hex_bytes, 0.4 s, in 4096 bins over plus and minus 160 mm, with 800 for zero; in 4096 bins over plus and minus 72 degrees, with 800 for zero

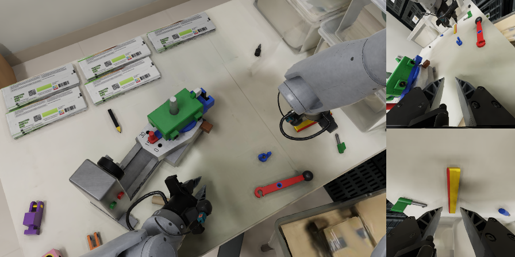R 348 784 443, 45 86 23, -47 0 88, 37. L 14 749 239, 40 54 74, 44 60 -67, 22. Camera 809, 0 89 46, 100 0 0

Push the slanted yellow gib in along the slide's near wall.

81980385480080080087A800800800800800800B88
